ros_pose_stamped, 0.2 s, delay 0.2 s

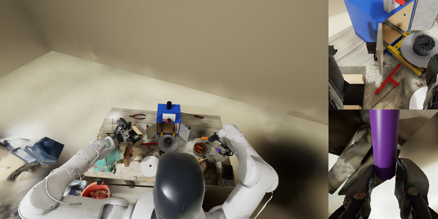R 411 -375 137, -12 -17 -98, 58 -81 7, 24. L 457 242 296, 73 -64 -24, -66 -75 0, 99. Camera -42 31 1106, 65 4 -76, 9 -100 2
right_pose: {position: {x: 0.4108, y: -0.3750, z: 0.1371}, orientation: {x: 0.948, y: 0.301, z: -0.083, w: 0.064}}
right_gripper: {position: 0.0239}
left_pose: {position: {x: 0.4567, y: 0.2419, z: 0.2958}, orientation: {x: 0.735, y: -0.281, z: 0.577, w: 0.218}}
left_gripper: {position: 0.0992}

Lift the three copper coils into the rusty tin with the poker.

right_pose: {position: {x: 0.4157, y: -0.3647, z: 0.0963}, orientation: {x: 0.985, y: 0.165, z: -0.025, w: 0.036}}
right_gripper: {position: 0.0000}
left_pose: {position: {x: 0.4567, y: 0.2421, z: 0.2956}, orientation: {x: 0.736, y: -0.281, z: 0.577, w: 0.217}}
left_gripper: {position: 0.0998}
